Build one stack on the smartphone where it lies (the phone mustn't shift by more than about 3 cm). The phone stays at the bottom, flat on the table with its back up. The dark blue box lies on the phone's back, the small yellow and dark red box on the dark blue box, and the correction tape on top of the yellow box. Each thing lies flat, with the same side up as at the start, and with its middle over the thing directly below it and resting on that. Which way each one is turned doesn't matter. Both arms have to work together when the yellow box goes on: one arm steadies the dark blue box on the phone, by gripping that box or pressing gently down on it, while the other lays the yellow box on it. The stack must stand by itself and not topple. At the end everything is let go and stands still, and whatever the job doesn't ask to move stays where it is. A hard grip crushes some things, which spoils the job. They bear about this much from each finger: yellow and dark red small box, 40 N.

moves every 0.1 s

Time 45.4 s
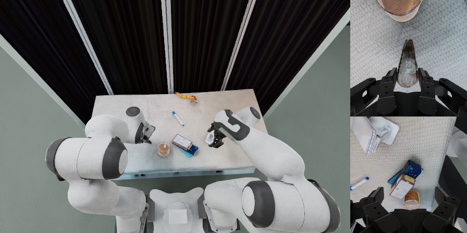C559 R545753353450587501497500400085e567630255 L446777365500600500450500413036e437630287

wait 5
L499501502
L499501502
L499501502
L499496502
L499490502
L505481501
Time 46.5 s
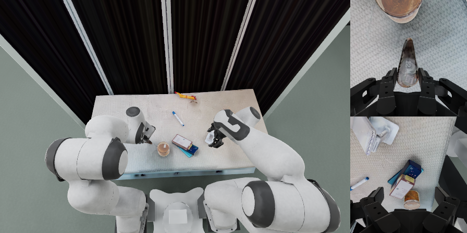C559 R545753353450587502497500400085e567630255 L447777365500600500451500413036e437630286

L511472501
L525469500500501500490
L537471499501502500490
L535478498
L540487497
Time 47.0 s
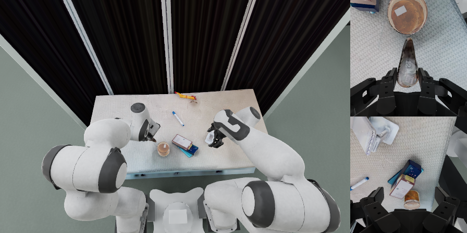C559 R545753353450587502497500400085e567630255 L456768365500600500447501415036e437629279

L543494497500500500490
L545497497
L548498498499501500490
L550500499
L549502500499501501490
